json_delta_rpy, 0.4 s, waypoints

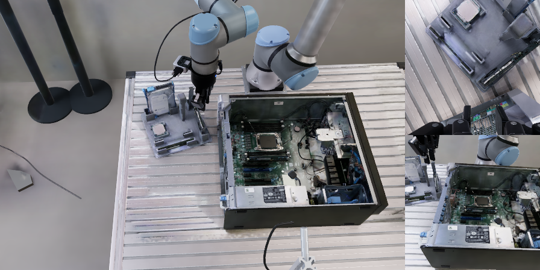R 292 -268 227, 0 0 -100, -89 46 0, 29. Camera 1026 -316 1158, -55 3 -83, 6 100 0

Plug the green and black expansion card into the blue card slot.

{"arm": {"position": {"x": -63.6, "y": -17.0, "z": -76.8}, "rotation": {"roll": 0.0, "pitch": 0.0, "yaw": -38.7}}}
